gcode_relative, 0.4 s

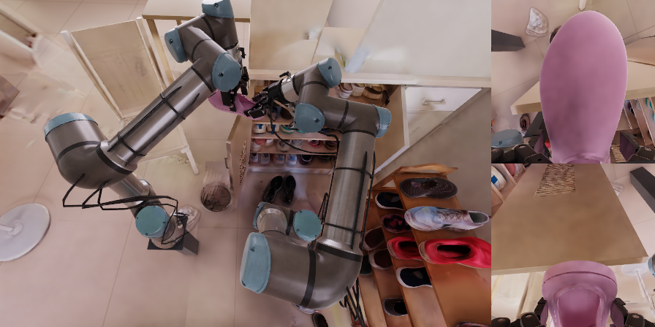R 362 -67 280, 27 65 -71, -92 39 0, 71. L 378 -26 281, -9 -19 -98, 91 -42 0, 88. Camera -199 -47 860, 48 -1 -87, 2 -100 2

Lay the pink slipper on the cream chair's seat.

T1 G91 G1 X0.0 Y0.0 Z0.0 A0.0 B0.0 C0.0 S30.6
T2 G91 G1 X-0.1 Y-0.1 Z-0.6 A0.0 B0.0 C0.0 S83.6
